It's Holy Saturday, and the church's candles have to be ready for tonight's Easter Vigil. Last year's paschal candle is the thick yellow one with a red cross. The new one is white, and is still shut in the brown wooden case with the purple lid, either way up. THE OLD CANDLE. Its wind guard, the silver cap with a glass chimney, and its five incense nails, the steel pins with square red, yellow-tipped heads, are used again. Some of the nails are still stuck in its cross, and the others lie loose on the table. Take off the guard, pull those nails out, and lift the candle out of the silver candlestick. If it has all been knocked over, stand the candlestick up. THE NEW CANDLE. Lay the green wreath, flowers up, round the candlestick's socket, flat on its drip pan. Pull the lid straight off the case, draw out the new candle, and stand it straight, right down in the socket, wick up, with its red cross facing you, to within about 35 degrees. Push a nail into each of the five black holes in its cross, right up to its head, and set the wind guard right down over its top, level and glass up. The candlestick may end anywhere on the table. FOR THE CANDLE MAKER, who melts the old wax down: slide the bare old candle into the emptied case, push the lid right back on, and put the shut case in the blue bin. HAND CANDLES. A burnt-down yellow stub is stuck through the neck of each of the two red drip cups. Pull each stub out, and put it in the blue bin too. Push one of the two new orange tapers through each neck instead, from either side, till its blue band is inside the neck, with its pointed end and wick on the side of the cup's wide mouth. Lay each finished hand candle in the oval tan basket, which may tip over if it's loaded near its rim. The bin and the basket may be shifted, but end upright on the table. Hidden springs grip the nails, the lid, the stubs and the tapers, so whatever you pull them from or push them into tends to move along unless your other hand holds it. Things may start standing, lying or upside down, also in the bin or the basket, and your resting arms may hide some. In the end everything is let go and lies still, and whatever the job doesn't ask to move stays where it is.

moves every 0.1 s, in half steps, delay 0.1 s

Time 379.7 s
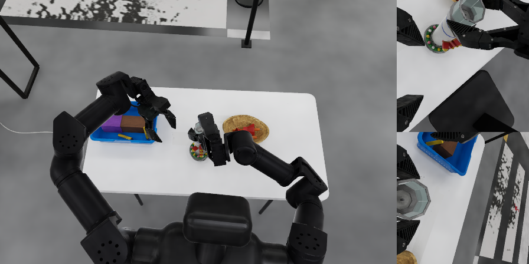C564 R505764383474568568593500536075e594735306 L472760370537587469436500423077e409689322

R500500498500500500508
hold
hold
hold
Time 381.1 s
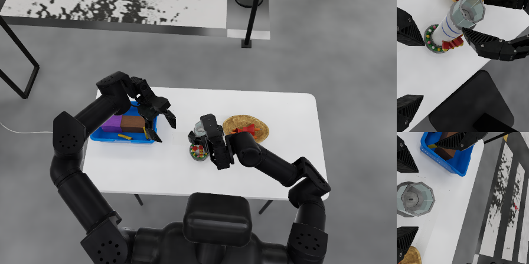C564 R507755376474569568594500535083e596733306 L472760370537587469436500423077e409689322

R510436469
R509436471e522460515
R509438473e528448517
R508464487
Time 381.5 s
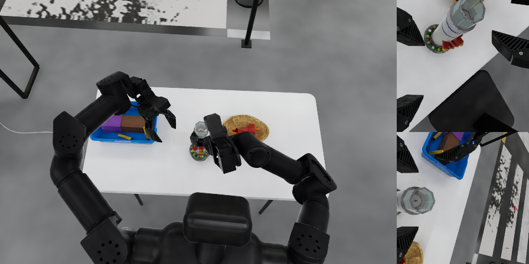C564 R510743369474569568594501535083e599728308 L472760370537587469436500423077e409689322

R502488496
hold
hold
hold
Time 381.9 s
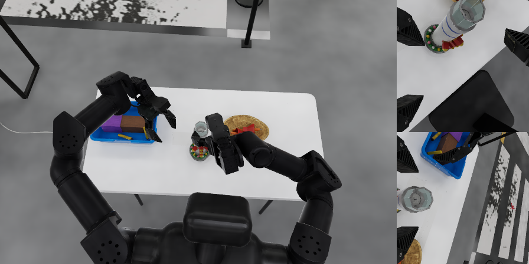C564 R510741369474568568593500536083e601725309 L472760370537587469436500423077e409689322

hold
hold
hold
hold
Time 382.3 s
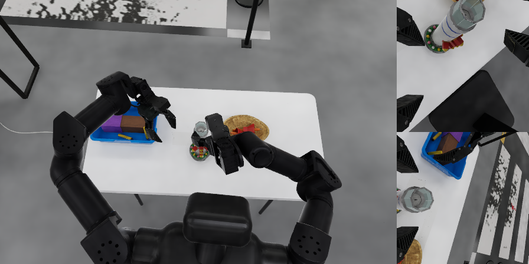C564 R510741369474568568593500536083e600725309 L472760370537587469436500423077e409689322

hold
hold
hold
hold
